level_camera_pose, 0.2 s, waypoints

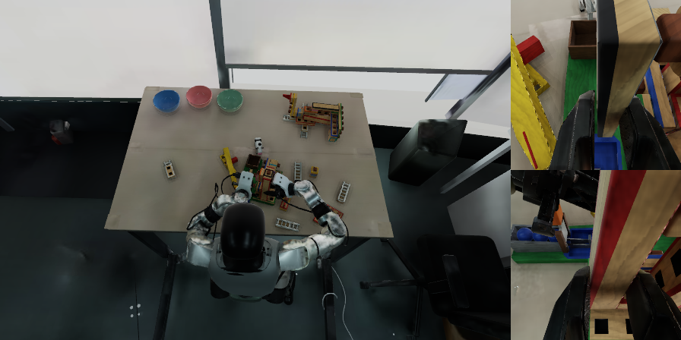R 69 1041 476, -84 51 21, 27 4 96, 25. L -3 1044 523, 22 51 83, 96 1 -27, 16. Camera 1139, 2 88 48, 100 -2 0
R517760369416551521527504596025 L499761381522551583596501473016

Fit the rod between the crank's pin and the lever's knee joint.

R517760369416550521526504596000 L500761381522550583596501474000
